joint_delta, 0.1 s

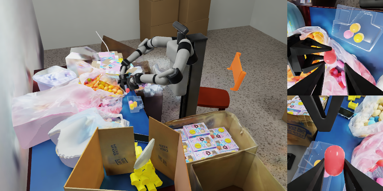R joints -6 67 -23 -120 22 1 -61, 372 -110 166, -4 83 -56, 100 5 0, 32. L joints -60 42 -76 -109 -37 -24 -37, 356 -57 213, 3 -55 -84, -5 84 -55, 36. Camera 856 1552 1296, -29 -77 -56, -94 35 0

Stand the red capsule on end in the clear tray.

R500503500491511495497494 L498509504492509506507499
